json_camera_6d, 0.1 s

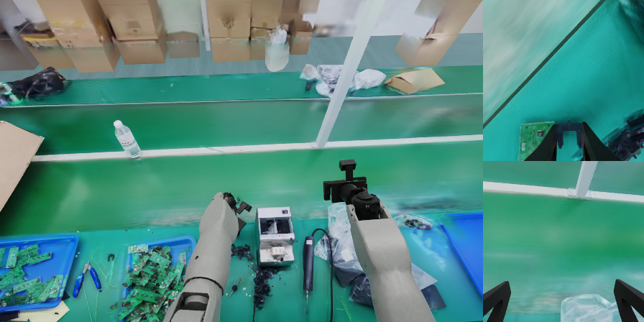R 342 76 841, 4 -25 97, 99 -11 -7, 89. L -27 297 978, 16 70 70, 75 37 -54, 21. Base. Camera 979, 0 -60 -80
{"right": {"position": [0.342, 0.076, 0.841], "rotation": [-0.123, -0.962, -0.244, 0.991, -0.108, -0.072], "gripper": 0.089}, "left": {"position": [-0.027, 0.297, 0.978], "rotation": [0.641, -0.609, 0.467, 0.751, 0.375, -0.543], "gripper": 0.021}, "base": [0.000, 0.000, 0.000]}

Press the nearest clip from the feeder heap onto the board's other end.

{"right": {"position": [0.342, 0.076, 0.841], "rotation": [-0.123, -0.962, -0.244, 0.991, -0.108, -0.072], "gripper": 0.089}, "left": {"position": [-0.027, 0.293, 0.979], "rotation": [0.642, -0.610, 0.465, 0.751, 0.377, -0.542], "gripper": 0.011}, "base": [0.000, 0.000, 0.000]}
